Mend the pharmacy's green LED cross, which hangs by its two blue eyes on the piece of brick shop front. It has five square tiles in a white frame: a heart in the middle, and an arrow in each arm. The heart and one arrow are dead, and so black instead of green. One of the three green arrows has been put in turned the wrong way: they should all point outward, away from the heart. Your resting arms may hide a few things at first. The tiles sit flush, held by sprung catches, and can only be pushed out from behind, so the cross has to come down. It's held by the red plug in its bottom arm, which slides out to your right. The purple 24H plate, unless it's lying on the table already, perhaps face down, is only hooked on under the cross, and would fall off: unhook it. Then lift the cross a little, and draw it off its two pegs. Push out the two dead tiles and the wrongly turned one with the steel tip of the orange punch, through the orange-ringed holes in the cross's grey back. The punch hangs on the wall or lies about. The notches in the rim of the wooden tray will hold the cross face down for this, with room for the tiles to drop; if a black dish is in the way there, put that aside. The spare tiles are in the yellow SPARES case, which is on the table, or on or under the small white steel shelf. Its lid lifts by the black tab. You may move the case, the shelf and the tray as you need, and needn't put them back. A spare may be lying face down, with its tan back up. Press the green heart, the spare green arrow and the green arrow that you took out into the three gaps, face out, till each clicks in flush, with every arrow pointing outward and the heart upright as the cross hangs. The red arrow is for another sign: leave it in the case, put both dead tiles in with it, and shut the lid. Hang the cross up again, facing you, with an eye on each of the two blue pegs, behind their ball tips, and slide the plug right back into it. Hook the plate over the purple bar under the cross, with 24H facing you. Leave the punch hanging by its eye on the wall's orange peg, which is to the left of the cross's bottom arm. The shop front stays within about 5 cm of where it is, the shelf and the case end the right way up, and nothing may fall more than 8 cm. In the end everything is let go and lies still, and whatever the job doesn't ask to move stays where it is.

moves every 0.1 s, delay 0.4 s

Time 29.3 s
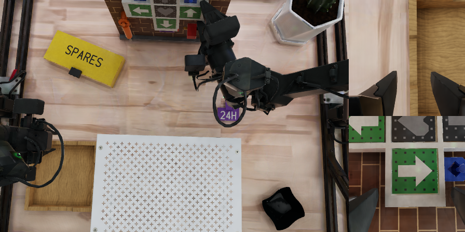C582 R512637327461501592499400501074 L422673256532595499498500400032

R500500500500500500460
R500501500500500499460
hold
hold
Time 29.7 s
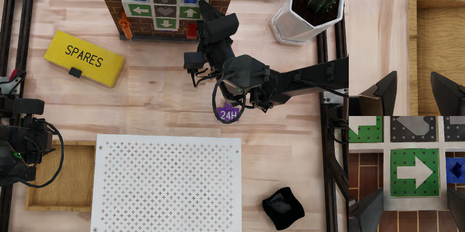C582 R512637328462500592500400501060 L422673256532595499498500400032

hold
hold
hold
hold
